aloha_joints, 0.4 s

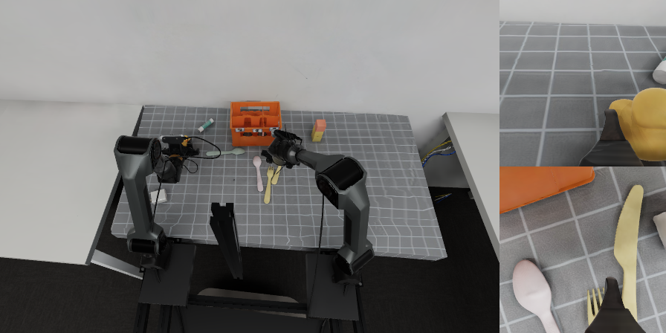R joints 39 114 -73 -26 44 71, 364 -97 47, 32 -9 -94, -27 -96 0, 46. L joints -2 123 -34 -3 -59 -3, 438 293 31, 90 -1 -43, 0 -100 2, 37. Camera -165 -7 941, 49 3 -87, 7 -100 1
[-0.037, 2.139, -0.597, -0.055, -1.027, -0.053, 0.37, 0.673, 1.987, -1.272, -0.447, 0.766, 1.240, 0.47]

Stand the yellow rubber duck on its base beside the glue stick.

[-0.039, 2.217, -0.633, -0.048, -1.103, -0.038, 0.00, 0.672, 1.987, -1.272, -0.447, 0.766, 1.240, 0.45]
